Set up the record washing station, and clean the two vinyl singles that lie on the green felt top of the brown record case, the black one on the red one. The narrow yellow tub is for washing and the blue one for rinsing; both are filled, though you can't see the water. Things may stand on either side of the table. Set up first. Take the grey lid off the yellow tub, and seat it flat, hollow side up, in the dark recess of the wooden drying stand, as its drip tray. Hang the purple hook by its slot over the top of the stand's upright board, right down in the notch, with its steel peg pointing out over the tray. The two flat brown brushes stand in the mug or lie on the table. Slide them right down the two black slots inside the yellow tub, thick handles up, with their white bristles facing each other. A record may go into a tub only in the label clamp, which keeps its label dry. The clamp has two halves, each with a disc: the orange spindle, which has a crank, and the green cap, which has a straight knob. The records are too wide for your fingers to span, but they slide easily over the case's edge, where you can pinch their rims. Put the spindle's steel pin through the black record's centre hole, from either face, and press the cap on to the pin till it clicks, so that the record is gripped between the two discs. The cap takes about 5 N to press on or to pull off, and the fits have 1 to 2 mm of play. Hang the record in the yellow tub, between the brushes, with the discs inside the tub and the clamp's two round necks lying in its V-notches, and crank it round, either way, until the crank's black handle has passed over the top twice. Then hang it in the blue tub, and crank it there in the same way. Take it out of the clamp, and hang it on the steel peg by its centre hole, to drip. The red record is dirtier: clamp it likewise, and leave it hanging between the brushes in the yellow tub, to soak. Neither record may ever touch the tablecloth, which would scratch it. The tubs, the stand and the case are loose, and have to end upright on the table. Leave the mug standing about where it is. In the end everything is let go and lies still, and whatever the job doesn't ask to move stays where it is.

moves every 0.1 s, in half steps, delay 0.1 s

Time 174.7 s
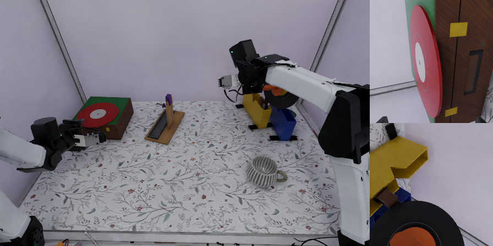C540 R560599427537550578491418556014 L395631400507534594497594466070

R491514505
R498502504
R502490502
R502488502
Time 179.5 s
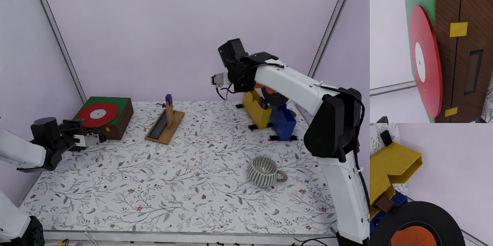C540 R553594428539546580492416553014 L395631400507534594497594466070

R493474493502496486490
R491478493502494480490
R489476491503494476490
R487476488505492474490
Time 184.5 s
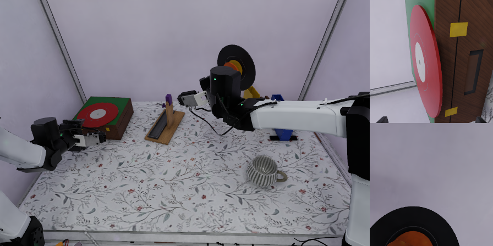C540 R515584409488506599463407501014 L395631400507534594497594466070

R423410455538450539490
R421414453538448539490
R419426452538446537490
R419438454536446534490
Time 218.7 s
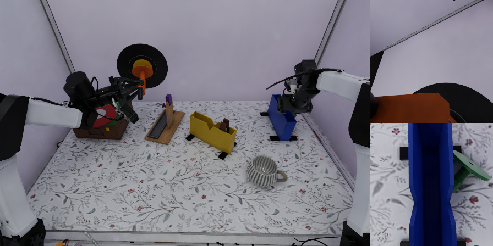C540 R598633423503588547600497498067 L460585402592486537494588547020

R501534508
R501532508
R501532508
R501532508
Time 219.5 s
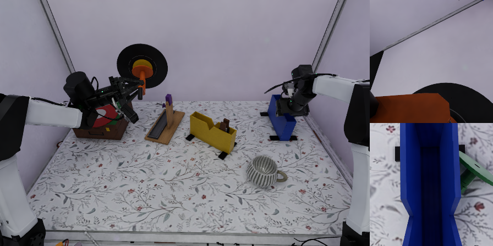C540 R598638425503588547600497498067 L460585402592486537494588547020

R500512502
R500512500
R500514500
R498514498
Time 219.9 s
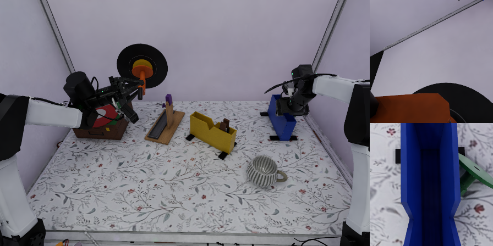C540 R598639426503588547600497498067 L460585402592486537494588547020

R498510498
R500504498
hold
hold
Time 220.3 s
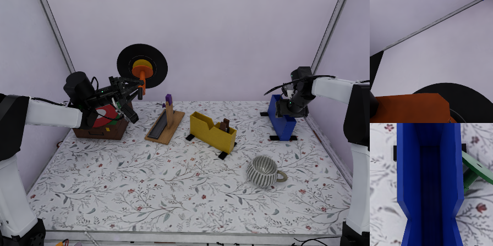C540 R598640425503588547600497498067 L460585402592486537494588547020

hold
R500498500500500500481
R498498500500500500481
R498498500500500500486
hold
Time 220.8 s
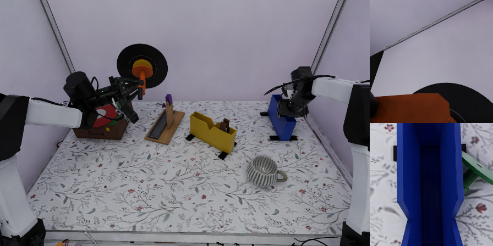C540 R598640425503588547600497498049 L460585402592486537494588547020

hold
hold
R500498500500500500493
R500498500500500500493
R500498500500500500495
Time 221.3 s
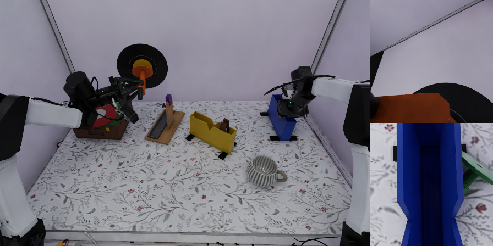C540 R598640425503588547600497498044 L460585402592486537494588547020

hold
hold
hold
R498498500500500500460
R500498500500500500460
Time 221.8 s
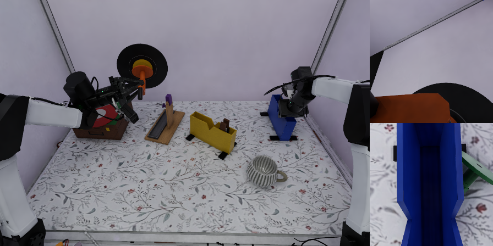C540 R598640425503588547600497498040 L460585402592486537494588547020

R500498500500500500461
R500498500500500500461
R500498500500500500461
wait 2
R490494499500496500490
R480490498500490500490
R474490497500486502490
R470488497500482502490
R468488496500478502490
R462488496500476502490
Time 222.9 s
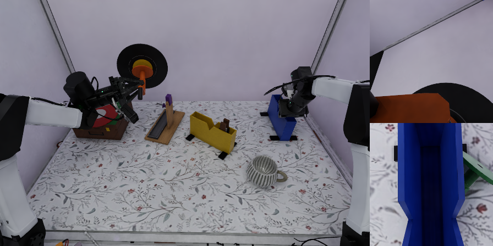C540 R598640425503588547600497499039 L460585402592486537494588547020

R460490495500478502490
R458492495500478504490
R456494495500476504490
R454500495500478504490
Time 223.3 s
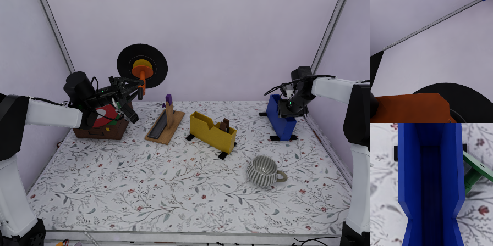C540 R597640425501588547600497503039 L460585402592486537494588547020

R454504495500478504490
R458504495500482504490
R460504493500482504490
R464504494500484504490
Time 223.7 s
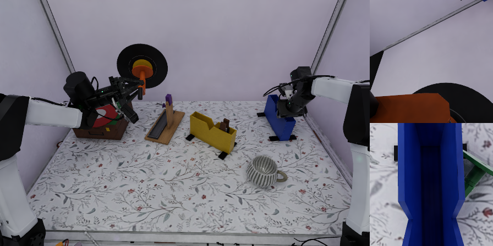C540 R596640425500588547600497507039 L460585402592486537494588547020

R464504494500486504490
R466504494500488504490
R468504494500488502490
R468504494500488502490
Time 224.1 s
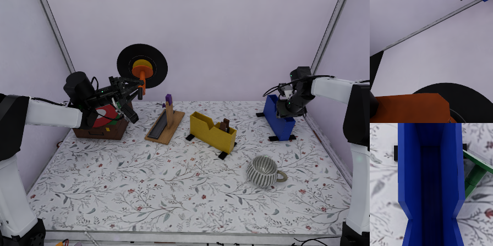C540 R595640425499588547600497508039 L460585402592486537494588547020

R472504495500490502490
R483504494500494502490
R493502493
R503502494
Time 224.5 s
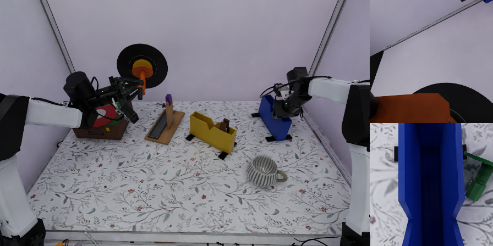C540 R591640425495588547599498514039 L460585402592486537494588547020

R506502497
R506502497
R506502497
R506502497
R506502497
R506502497
R506502497
R506502497
R506502497
R506502497498502500525
R506502497498502500525
R506502499498502500524
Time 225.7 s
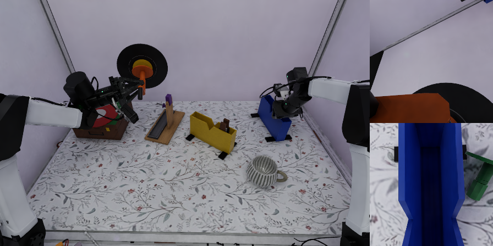C540 R591641424495588547599498514050 L460585402592486537494588547020

R505490509
R504484517506502501500
R504484517508502501500
R504484517508502501500
R503486512506502501500
R501488510504502500500
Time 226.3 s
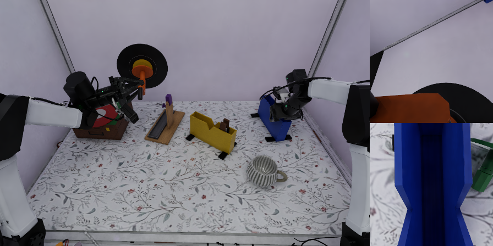C540 R591642422495590544599499514063 L460585402592486537494588547020

R504468496
R510452481
R510430469
R506406464506498501500
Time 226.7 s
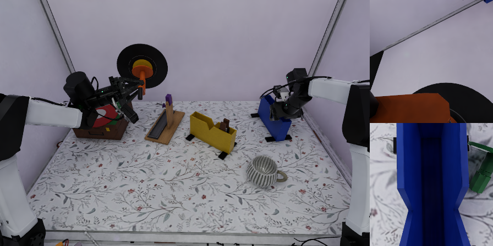C540 R591641422495590544599499514063 L460585402592486537494588547020

R516400480514496504500
R527406495517494508500
R547430515521492512492
R559448531523490513492
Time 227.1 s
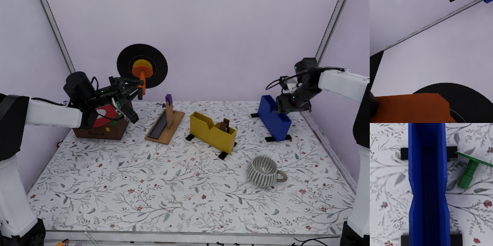C540 R593628421494587549599500514062 L460585402592486537494588547020

R556460541527488513488
R546462552533486514493
R530478556537482514493
R522498557537482514500
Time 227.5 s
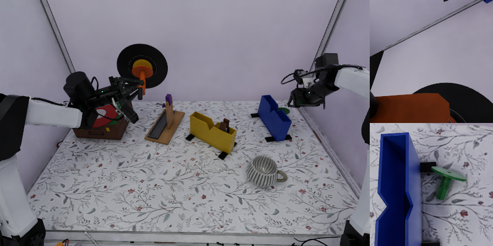C540 R604623425489581558599504514049 L460585402592486537494588547020

R512528550533482514500
R508562539526482515500
R500582532522484515500
R497586530521484512500
